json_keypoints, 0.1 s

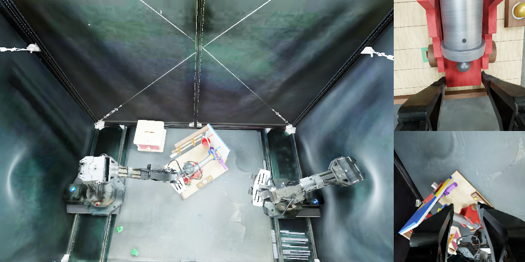R 35 -258 233, 42 11 -90, -89 22 -39, 30. L 81 80 35, 15 -23 -96, -83 -55 0, 46. Camera -209 9 1248, 44 -1 -90, 2 -100 2
{"right": {"points": [-15.9, -271.8, 341.0, 57.1, -263.6, 242.8, 12.1, -252.5, 223.2]}, "left": {"points": [62.2, 107.9, 150.3, 53.3, 61.6, 35.1, 108.1, 98.2, 35.0]}}

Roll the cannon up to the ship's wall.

{"right": {"points": [-15.9, -271.7, 340.8, 57.3, -263.8, 242.7, 11.8, -252.4, 222.8]}, "left": {"points": [74.1, 96.6, 149.2, 84.6, 64.0, 33.8, 101.1, 75.4, 33.8]}}
